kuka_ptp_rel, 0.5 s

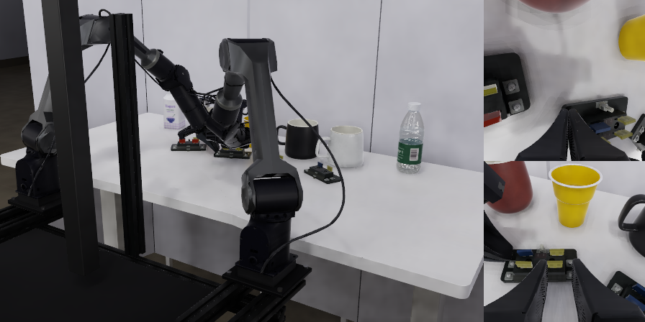R joints 48 121 -66 51 -33 -37, 412 41 53, 82 34 -46, 38 -92 1, 23. L joints -15 115 -73 -31 31 -20, 428 131 20, 31 -36 -88, 39 -79 47, 0. Camera -826 -796 500, 79 53 -32, 56 -83 0

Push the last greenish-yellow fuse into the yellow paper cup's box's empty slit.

R: PTP_REL {A1 -12.39, A2 -26.58, A3 15.46, A4 -19.85, A5 28.06, A6 13.84}
R: GRIP(59.1)
L: PTP_REL {A1 -2.19, A2 -15.32, A3 8.32, A4 10.87, A5 2.33, A6 2.84}
L: GRIP(19.8)
